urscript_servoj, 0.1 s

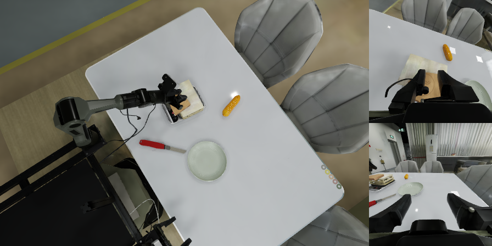R joints 2 0 2 3 12 -1, 180 -269 169, 98 12 -17, 12 -99 0, 83. L joints -13 99 -67 4 14 -27, 472 216 166, 75 -8 -66, 10 -97 23, 25. Camera 295 -110 1165, 12 20 -97, 86 -51 0
servoj([0.0430, -0.0046, 0.0357, 0.0541, 0.2033, -0.0222]) # right
rq_move(0) # right
servoj([-0.2322, 1.7238, -1.1657, 0.0744, 0.2409, -0.4794]) # left
rq_move(177) # left

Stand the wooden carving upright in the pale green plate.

servoj([-0.2246, 1.6113, -0.8880, 0.1138, -0.1140, -0.7666]) # left
rq_move(144) # left
